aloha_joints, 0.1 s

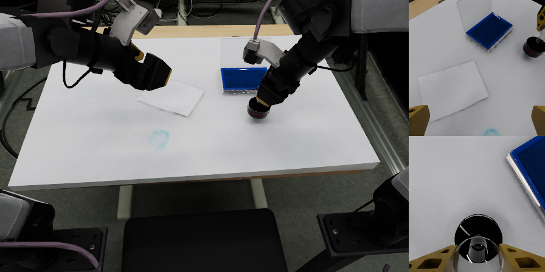R joints 23 91 61 -42 -16 -34, 294 -130 94, 17 38 -91, 87 -49 -5, 32. L joints -21 73 48 -18 27 14, 305 113 172, 45 -65 -61, -77 -63 11, 85. Camera -157 55 549, 59 -7 -80, -7 -100 4
[-0.366, 1.274, 0.836, -0.307, 0.474, 0.248, 0.90, 0.406, 1.589, 1.063, -0.725, -0.283, -0.586, 0.35]

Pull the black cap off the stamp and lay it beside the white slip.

[-0.428, 1.370, 0.798, -0.150, 0.555, 0.305, 0.90, 0.382, 1.577, 1.110, -0.714, -0.400, -0.706, 0.00]
